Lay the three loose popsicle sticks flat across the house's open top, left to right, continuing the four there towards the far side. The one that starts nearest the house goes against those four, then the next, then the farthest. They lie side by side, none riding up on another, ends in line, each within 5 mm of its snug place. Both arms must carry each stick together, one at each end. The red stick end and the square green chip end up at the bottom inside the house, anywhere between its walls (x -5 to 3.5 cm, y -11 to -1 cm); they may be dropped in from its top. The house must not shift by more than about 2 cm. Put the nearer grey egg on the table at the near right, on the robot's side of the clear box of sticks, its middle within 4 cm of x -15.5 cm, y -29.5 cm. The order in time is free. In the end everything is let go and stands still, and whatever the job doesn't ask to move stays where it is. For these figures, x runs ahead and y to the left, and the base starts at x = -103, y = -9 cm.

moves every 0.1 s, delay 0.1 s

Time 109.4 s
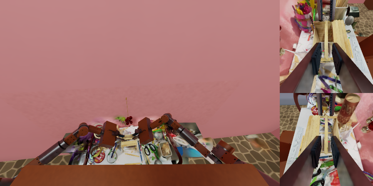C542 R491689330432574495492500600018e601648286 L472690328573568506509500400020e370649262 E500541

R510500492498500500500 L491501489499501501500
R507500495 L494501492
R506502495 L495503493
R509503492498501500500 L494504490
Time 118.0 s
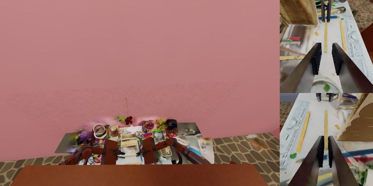C542 R498722309428570495492499600007e610657263 L473717306571571506509499400020e373654241 E500541

hold
L501503501
L502505502
L503505502
L502503501
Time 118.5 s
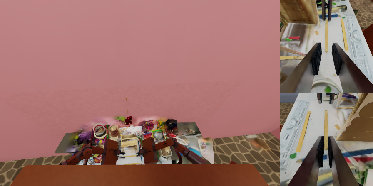C542 R498722309428570495492499600007e610657263 L473718307570571506509500400020e373655241 E500541

L502503500
L502504500
L502504501500501501500
L502503501
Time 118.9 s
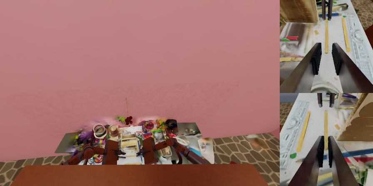C542 R498722309428570495492499600007e610657263 L474720307570571506509500400020e374655241 E500541

L502502501
L502503500
L502503500
L502503500
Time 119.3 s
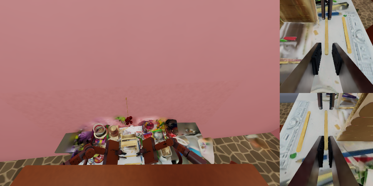C542 R498722309428570495492499600007e610657263 L475721307570571506509499400020e375655242 E500541

L502503500
L502503500
L502503500
L502503500
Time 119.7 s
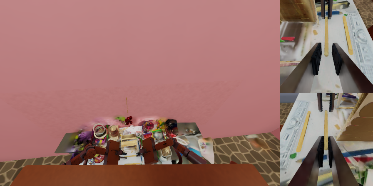C542 R498722309428570495492499600007e610657263 L476722307570571506509499400020e376656242 E500541

L502503500
L501503500
L501502500500500500495
L500501500500500500495
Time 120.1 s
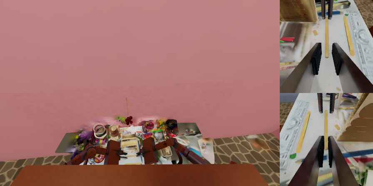C542 R498722309428570495492499600007e610657263 L477722308570571506509500400018e377656243 E500541

L500502500501500500493
L500501500500500500493
L500501499500500500495
L500501499500500500495
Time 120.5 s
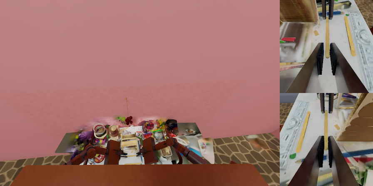C542 R498722309428570495493499600007e610657263 L477722308571571507509500400010e377656242 E500541

L499500500500500500495
L500500500500500500495
L500500500500500500495
L500501500500500500495
L500501499500500500506
hold
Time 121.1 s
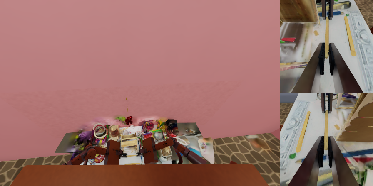C542 R498722309428570495493499600007e610657263 L477722308571570507509501400007e377656242 E500541

hold
hold
R499494499 L499495500
R498488499 L498489499
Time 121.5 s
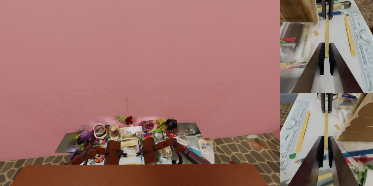C542 R498722309428570495492499600007e610657263 L477722308571571507509500400007e377656242 E500541

R498487499500500499500 L497487499
R498491500 L498491499
R497491500501500499500 L498492499500500499500
R496488498 L497490498
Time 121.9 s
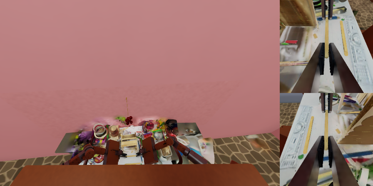C542 R497718308430571495492500600007e610657263 L476718306571571506508500400007e375655241 E500541

R495486498500500499500 L495489498500500498500
R497492499 L497492498
R497491499e496501499 L496492499
R496488498500500499500 L496490498500500499500
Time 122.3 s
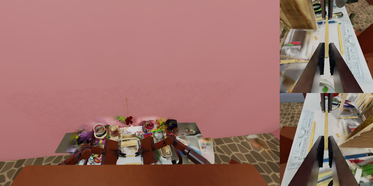C542 R496714307431572495492499600007e610656264 L475713306572569506508500400007e372654241 E500541

R496486499 L496489498
R497491500500500499500 L496493499
R498491500 L498492500500499499500
R498487500 L499489500
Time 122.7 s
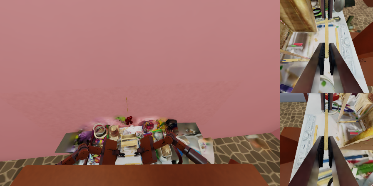C542 R495709306432573495492500600007e609656265 L474709304573568505508499400007e370653240 E500541

R498486501 L498487500
R499492500 L499492500
R500492501 L500492501
R500488501 L500488501
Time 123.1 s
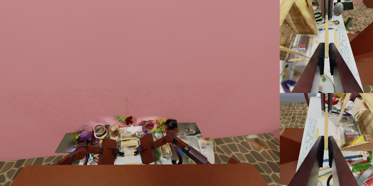C542 R494705306432573495492500600007e609656267 L473705304574568506509499400007e369653239 E500541

R499486502 L500487502
R499491501 L500492501
R500492501 L500492501
R500488501 L500488501
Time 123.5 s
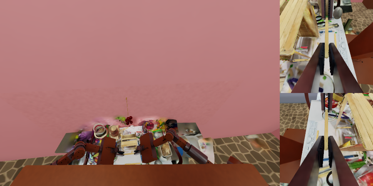C542 R494700306432573495492500600007e609655268 L473700305574568506509499400007e369652240 E500541

R500486502 L500486502
R500491502 L500492501
R499491502 L500492501
R499488501 L500488502
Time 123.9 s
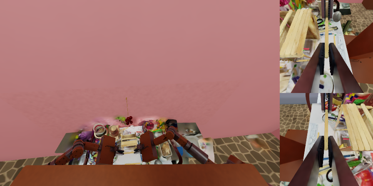C542 R494695307432573495492500600007e609655270 L473696305574568506509499400007e368652241 E500541

R500486502 L499487502
R500492502 L500492501
R499493504 L500493504
R499490507 L499490507
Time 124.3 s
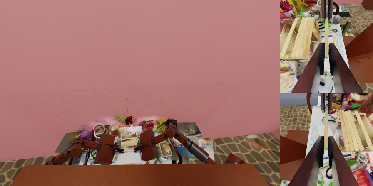C542 R494691307432573495492500600007e609654272 L473691306574567506509499400007e368652243 E500541

R499489508 L499490508
R499491509 L500492510
R499493512 L499493512
R499493512 L499493513
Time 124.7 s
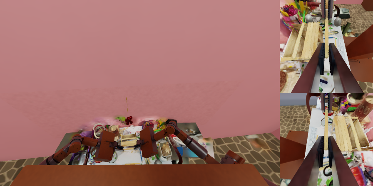C542 R494687311432573495492500600007e608653275 L473687309574567506509499400007e368651247 E500541

R499496507 L500496508
R499499508 L500499508
R499500511 L499500510
R499499511 L499500511
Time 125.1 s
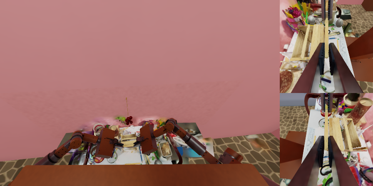C542 R493685315432573495492500600007e607651278 L472685313574567506509499400007e368651251 E500541

R499499509 L499499510
R500501508 L499500509
R500502508 L499502508
R499502507 L500503507
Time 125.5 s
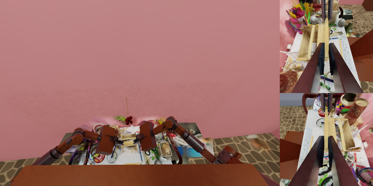C542 R493685319432573495492500600007e606650280 L472685317574567506509499400007e368650254 E500541

R499502507 L500503507
R499502506 L499502507
R499502505 L499501506
R500501504 L500501504
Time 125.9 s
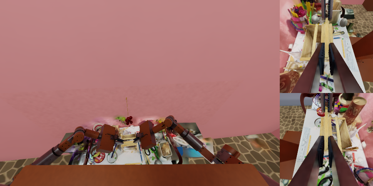C542 R493686322432573495492500600007e605650281 L472686320574567506509499400007e368650256 E500541

R500501503 L500502503
R499502503 L499503503
R499502504 L499502504
R500502504 L500502504
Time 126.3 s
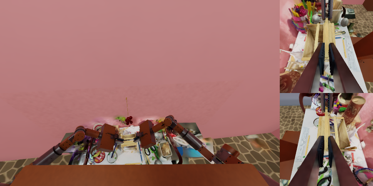C542 R493687323432573495492500600007e605650282 L472687321574567506509499400007e368650257 E500541

R500501504 L500502503
R499502504 L500502503
R499502504 L500502504
R500502503 L499503504
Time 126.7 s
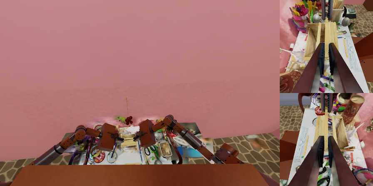C542 R493688325432573495492500600007e604649283 L472688323574567506509499400007e369650258 E500541

R500502503 L500502504
R499502504 L500502504
R499502504 L500502503
L499501502
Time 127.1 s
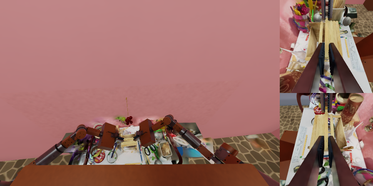C542 R492689326432573495492500600007e604649283 L472689324574567506509499400007e369650259 E500541

L500501501
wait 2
R500501500 L500502500
R501502501 L500503501
R501503501 L500504501
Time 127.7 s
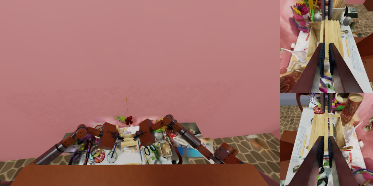C542 R492689327432573495492499600007e604649283 L472689325574567506509499400007e369650259 E500541

R500503501 L500504501
R500504501 L501504501
R500503501 L501504501
L500503500
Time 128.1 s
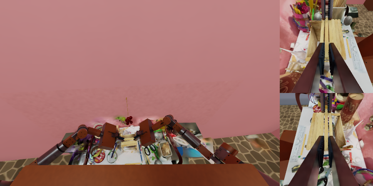C542 R493690327432573495492500600007e604649283 L472690325574567506509499400007e370650259 E500541

hold
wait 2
R499502500 L499502500
R498502500 L497503500
R498501499 L498502500
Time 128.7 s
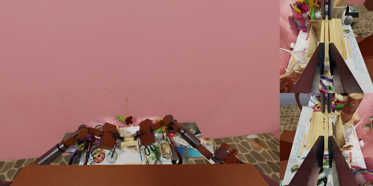C542 R493690327432573495492499600007e603649283 L472691326574567506509499400007e370650259 E500541

hold
hold
hold
hold
R500501500500500499514 L500501500501500500514
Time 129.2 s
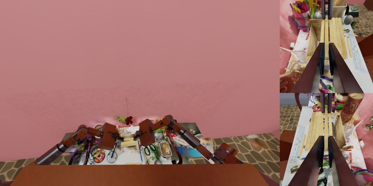C542 R492691327432573495492499600007e603649283 L471691326574567506509499400007e370650259 E500541

R500501500500500499512 L500500500501500500512
R500500500500500500505 L500500499500500500506
hold
hold
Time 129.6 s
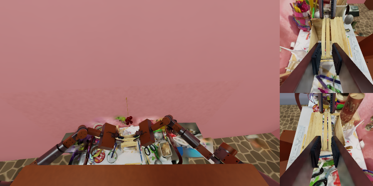C542 R492691327432573495492499600019e603649283 L471692326574567507509500400019e369650259 E500541

hold
R500496500 L500496500
R500491500 L500492500
R504494496500501501500 L497495496
R507498491500502501500 L493499491
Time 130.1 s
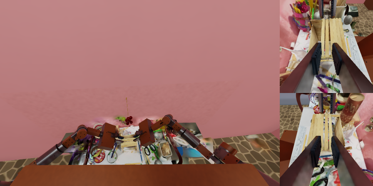C542 R492689327432573495492499600019e603649283 L471690325574567507509500400019e369650258 E500541

R509500489500503501500 L491502488500499500500
R506501493 L494502493
R506503493500502500500 L495503493500499500500
R508503491500503501500 L494504491500498500500
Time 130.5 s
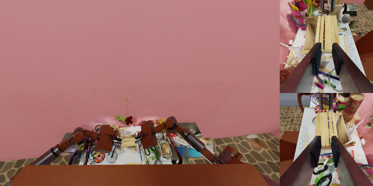C542 R495688323431573497495499600018e608651279 L468690321573568507510500400019e366649254 E500541

R509504490 L494505488
R506504493500502500500 L496503491
R505504493 L496504493501499499500
R506506491500502501500 L496506491
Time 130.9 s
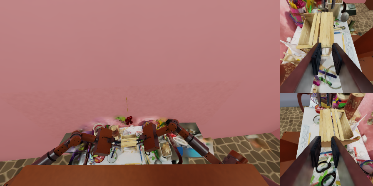C542 R498690320431572499498499600018e611652274 L466692318574567509512500401019e364649249 E500541

R508508491500503501500 L495507489500498500500
R506506492 L497504493
R504506493 L498505493
R505508492500501501500 L498507492
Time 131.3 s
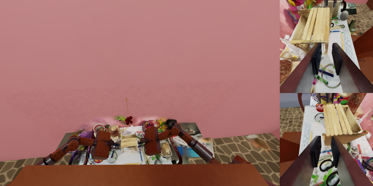C542 R501692316430571501501499600018e614654269 L464694314574567511514501401019e363649243 E500541

R506509490500502501500 L498508490501500501500
R504507493 L499506493
R503507494 L500506493
R503509492 L501508492
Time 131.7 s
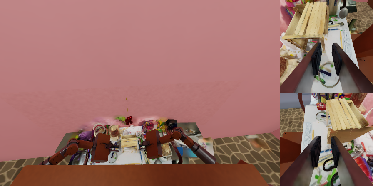C542 R502695313429571503503499600018e617655264 L463696311573567512515502401019e362649240 E500541

R504511491501501500500 L501509491
R503508493 L501506494
R502508493 L502507494500501501500
R501510492 L503509493500502501500
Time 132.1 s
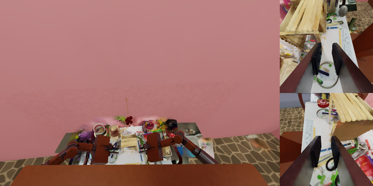C542 R504698310429570504504499600018e618655260 L463699309573568512514502401019e363649237 E500541

R502511491500499500500 L503510492
R501507494 L502506494499501500500
R501508495 L503507494499502501500
R501511492 L504509494
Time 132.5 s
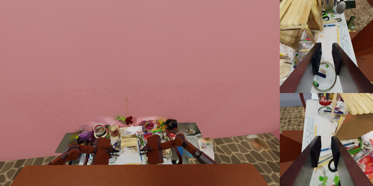C542 R504702307429570504503498600018e619656258 L464703306572568510512502401019e363650236 E500541

R501512491499499500500 L505509492500502500500
R501508494 L504507494
R500508494 L504507495499502501500
R500509493500499500500 L505508494499503501500
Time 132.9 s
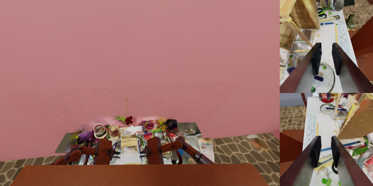C542 R504706304429570503502499600018e620656255 L466706303572569508509501400019e365651236 E500541

R500510492 L505508495
R500509494 L504507495500502501500
R500508494500499500500 L504507495
R500507495 L504506496500502500500
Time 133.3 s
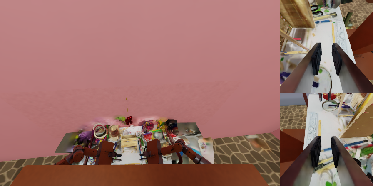C542 R504709301429570502501499600018e620657253 L468709301571570505506500400019e366651237 E500541

R500507496 L503506496
R499506496500499500500 L503505497500501501500
R499506496 L503505497
R500505497 L503504497499501500500
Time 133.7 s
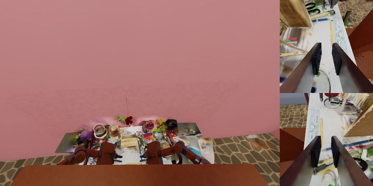C542 R504712300429570501500499600018e620657252 L469712299571571503504501400019e367652237 E500541

R500503498 L502503498
R499503499 L502503500
R498504499 L503503499
R498504499 L503503499
